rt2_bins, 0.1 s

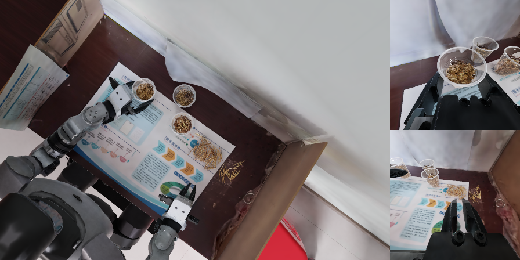R 218 -198 106, 85 14 -50, 16 -99 1, 10. L 349 68 58, 83 -33 -44, -37 -93 1, 56. Camera 288 -172 1187, 5 5 -100, 61 -80 -1

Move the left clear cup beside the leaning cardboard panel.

0 128 128 128 128 128 128 221 129 130 129 128 127 130 108
